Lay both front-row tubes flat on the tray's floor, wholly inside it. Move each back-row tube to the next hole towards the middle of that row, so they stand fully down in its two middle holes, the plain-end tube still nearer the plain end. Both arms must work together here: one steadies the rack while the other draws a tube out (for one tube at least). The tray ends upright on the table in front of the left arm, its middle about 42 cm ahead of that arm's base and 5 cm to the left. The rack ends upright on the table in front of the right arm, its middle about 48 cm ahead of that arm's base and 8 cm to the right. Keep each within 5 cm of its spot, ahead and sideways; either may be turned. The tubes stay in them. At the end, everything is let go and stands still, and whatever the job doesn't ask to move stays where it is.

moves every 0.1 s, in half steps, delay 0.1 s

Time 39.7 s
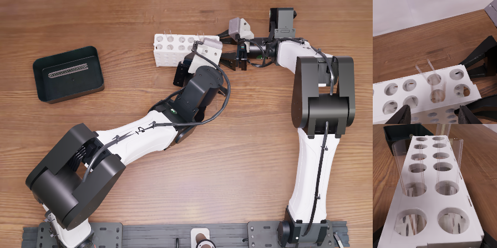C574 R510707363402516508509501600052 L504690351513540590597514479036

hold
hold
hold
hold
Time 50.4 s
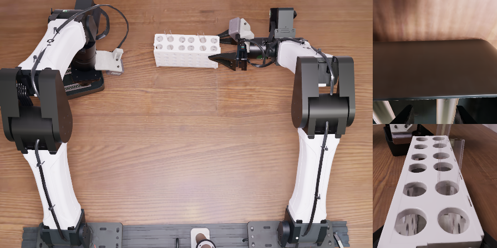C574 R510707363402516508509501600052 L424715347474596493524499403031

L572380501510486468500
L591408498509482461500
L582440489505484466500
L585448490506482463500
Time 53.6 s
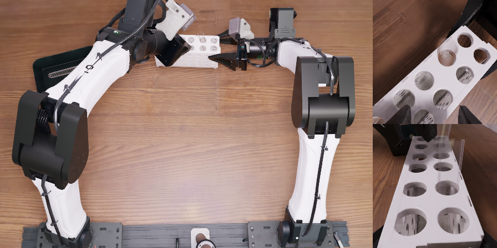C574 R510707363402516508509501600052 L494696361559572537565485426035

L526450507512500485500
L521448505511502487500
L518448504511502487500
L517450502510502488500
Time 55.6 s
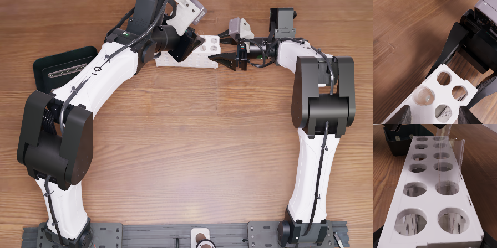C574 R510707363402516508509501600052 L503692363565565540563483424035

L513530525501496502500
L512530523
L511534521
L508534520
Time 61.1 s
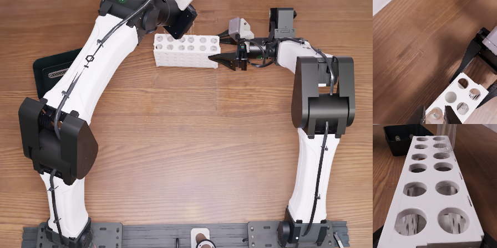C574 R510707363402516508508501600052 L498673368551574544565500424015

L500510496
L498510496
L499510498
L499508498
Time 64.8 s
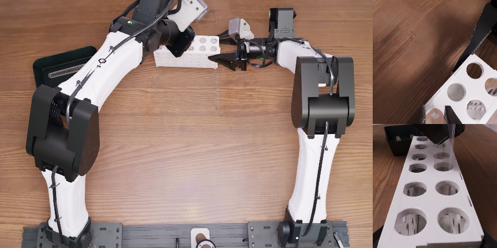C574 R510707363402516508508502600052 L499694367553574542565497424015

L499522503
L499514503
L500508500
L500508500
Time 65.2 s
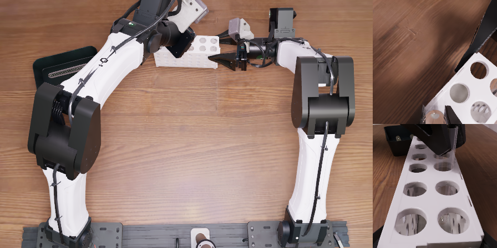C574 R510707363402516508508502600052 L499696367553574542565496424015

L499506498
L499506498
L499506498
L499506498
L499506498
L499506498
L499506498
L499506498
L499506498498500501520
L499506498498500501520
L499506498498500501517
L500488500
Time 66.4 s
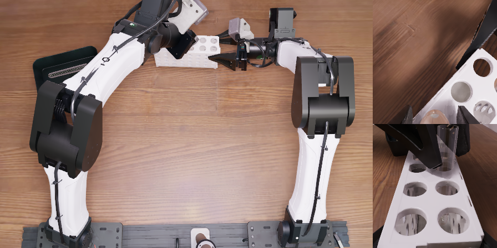C574 R510707363402516508508501600052 L498700367552575540565495424034

L500480500
L500480500
L494468497
L488458490
L477438482
L467418476
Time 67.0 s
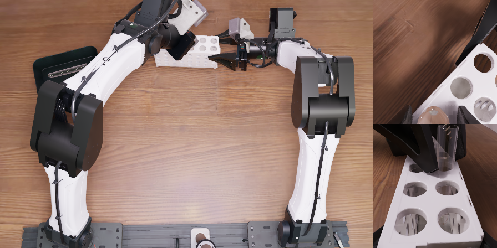C574 R510707363402516508508501600052 L497699366551577539566494425034

L449414484502502495500
L441422490499502489500
L452446494499504489500
L459464494498506488500
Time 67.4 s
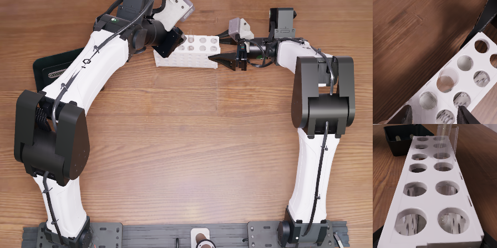C574 R510707363402516508508502600052 L487692365552576538568490427034

L472468494498510488500
L470468498500508487500
L473470500501508488500
L482468500503508487500
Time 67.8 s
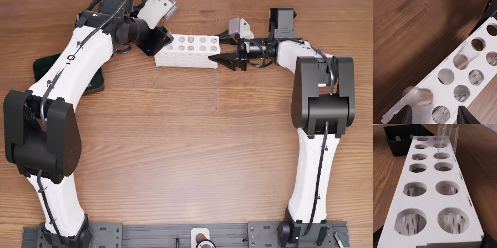C574 R510707363402516508508502600052 L481692364555576534567484428034

L497468499504510491500
L498470501504510491500
L497470504504508491500
L493470508504506491500
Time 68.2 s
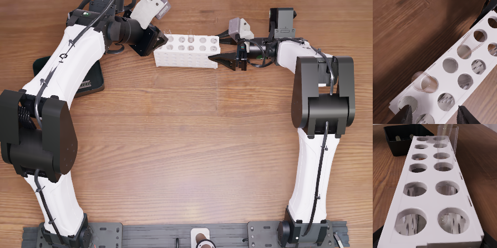C574 R510707363402516508508502600052 L479692363558575531566480428034

L489472510504506491500
L494474510505506493500
L499478507505508493500
L505480506506508495500
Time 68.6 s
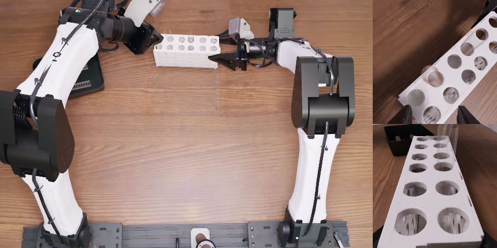C574 R510707363402516508508502600052 L476690364559574531566478428034

L508482507506506495500
L506482508507506496500
L507482510507506496500
L506484508507504496500
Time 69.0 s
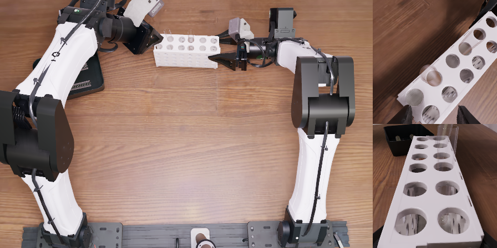C574 R510707363402516508508502600052 L477689364560573531564478427034

L503490505
hold
hold
hold
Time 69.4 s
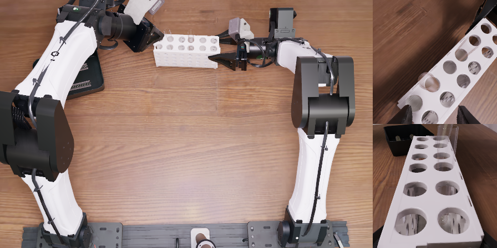C574 R510707363402516508508502600052 L477688364562572531563478426034

hold
hold
hold
hold
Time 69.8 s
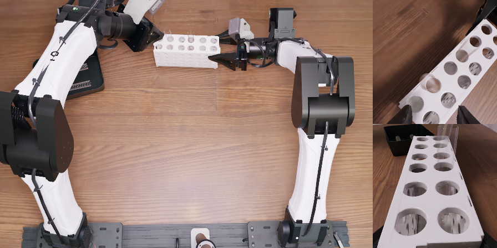C574 R510707363402516508508502600052 L477688365562572532563479425034

hold
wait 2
L510514502
L519524506
L527534509
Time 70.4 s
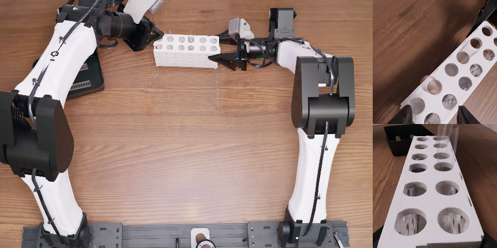C574 R510707363402516508508502600052 L478687365562571533563480425034

L530542509
L531540507
L527534504
L519526506
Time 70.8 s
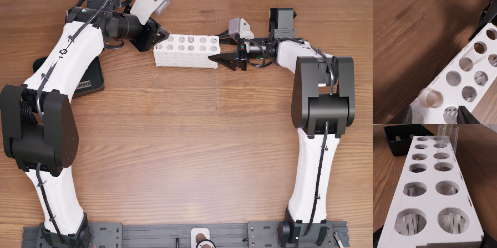C574 R510707363402516508508502600052 L481692367563571532562479425034

L517524507
L516526505
L516528505
L516526505
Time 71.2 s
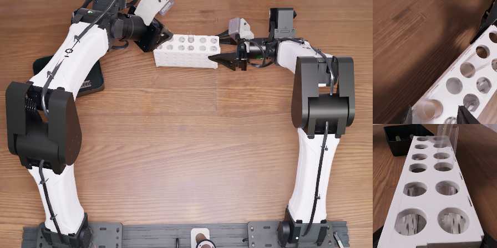C574 R510707363402516508508502600052 L483694368563571532562479425034

L512520505
L508516503
L507510501
L505508502
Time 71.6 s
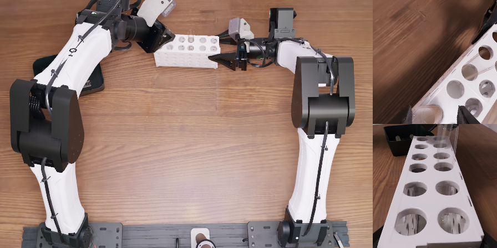C574 R510707363402516508508502600052 L484696368563571532562479425034

L507510501
L507510501
L507508501
L503506501
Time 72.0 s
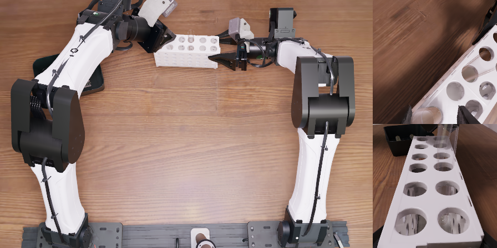C574 R510707363402516508508502600052 L485696368562572532563479425034

hold
hold
hold
hold
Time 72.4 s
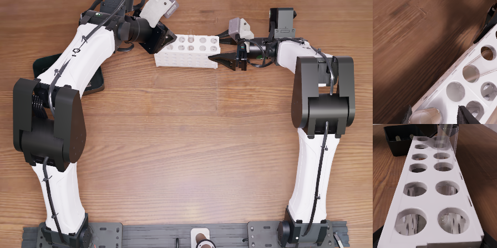C574 R510707363402516508508502600052 L485697368561572532564479426034

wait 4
L500498500500502500467
L500498500500502500467
L505502493497504499486
L505504493497504499486
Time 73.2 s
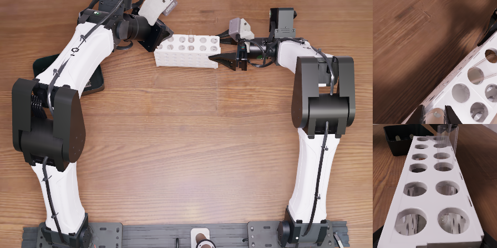C574 R510707363402516508508501600052 L484696369561572533564479426015

L503504494497504499486
L503494494498502501490
L501484497501502502490
L501466497505502504490
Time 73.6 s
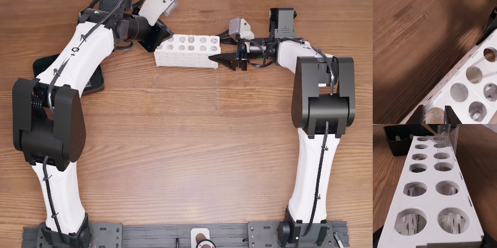C574 R510707363402516508508501600052 L484696369561572532564479426015

L499450498509502509490
L501436497513500511490
L502422495516500514490
L502408495521500514490
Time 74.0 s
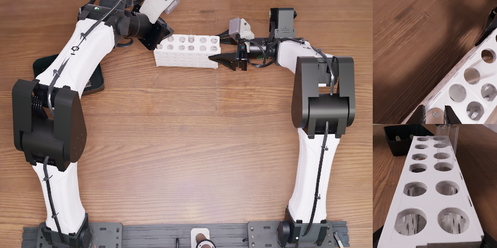C574 R510707363402516508508501600052 L484694369558575533564483425015

L501390493525500514490
L501382493523500510490
L501384493521500510490
L500398491516498505490
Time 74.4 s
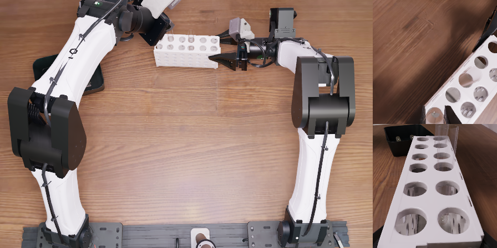C574 R510707363402516508508502600052 L485684369553576538564493424015

L500414491513498504490
L508432489510498502490
L518442491510498502490
L524450490509498500490
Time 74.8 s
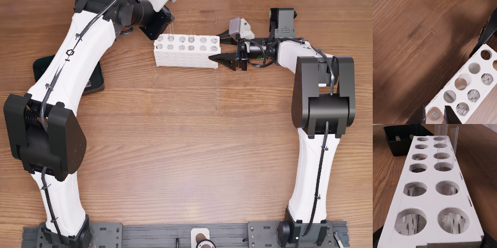C574 R510707363402516508509502600052 L486679369551577540564497424015

L531454491508500498490
L534454491508500494490
L538454491507500492490
L538456491506500490490
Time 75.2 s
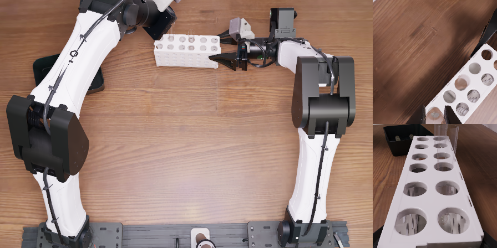C574 R510707363402516508509502600052 L487678369547578541565501424014

L538462491505502488490
L538468491505502488490
R496500500 L538472491504502487490
R496500500 L538472491504504487490
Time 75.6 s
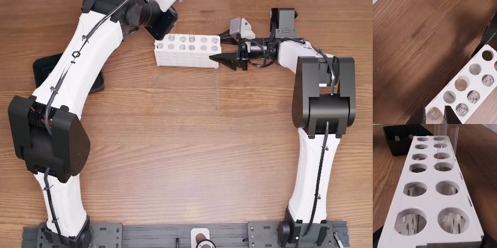C574 R510707363402516508509502600052 L488678369546578542566502425014

L538472491504504487490
L537472490504504487490
L537472490504504487490
L537472490504504487490
L537472490504504487490
L536472491504504487490
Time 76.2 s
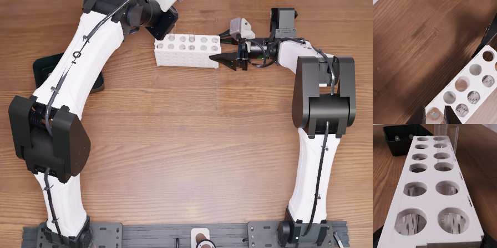C574 R511707363402516509509502600052 L488678369545578543567502426014

L533472490504506487490
L531474491504506487490
R495500498 L527476491503508487490
L508490494
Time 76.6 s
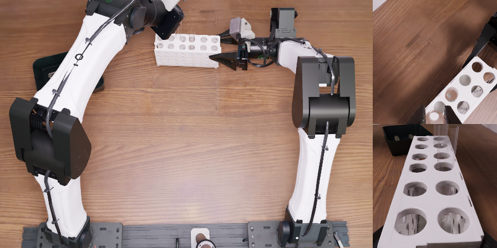C574 R509707363402516508508501600052 L497674366554573541562497422015

R507500501 L464504514501492506490
R511500503 L445510524502486512490
R515500503 L447512523503486514490
R513500504 L459510517503490514490
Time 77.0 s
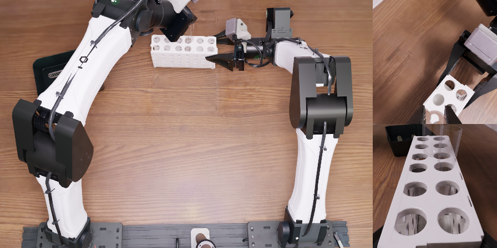C574 R508707362402516507507501600052 L497673366557572540562494422015

R511500503 L473510509502494512490
R508500503 L483506506503496510490
R507500501 L492504502501498506490
L498504496
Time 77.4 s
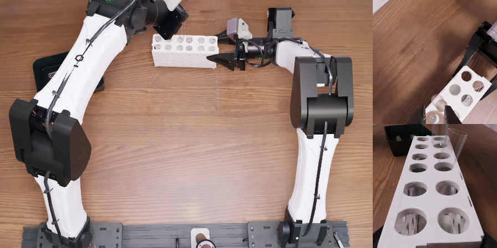C574 R509707363402516508508501600052 L493674368552574543565499424015

L502502495
L504500495
L504500495
L505498497
